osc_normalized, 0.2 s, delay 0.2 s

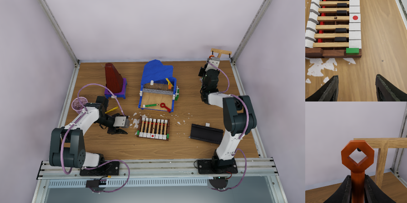R 533 -307 218, 96 -27 -2, -27 -96 0, 13. L 189 169 87, -10 -70 -71, -99 14 1, 43. Camera -146 26 968, 50 0 -87, -1 -100 -1

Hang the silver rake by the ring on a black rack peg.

[0.030, -0.008, -0.008, 0.000, 0.000, 0.000, 1.00, 0.000, 0.000, 0.000, 0.000, 0.000, 0.000, 0.03]
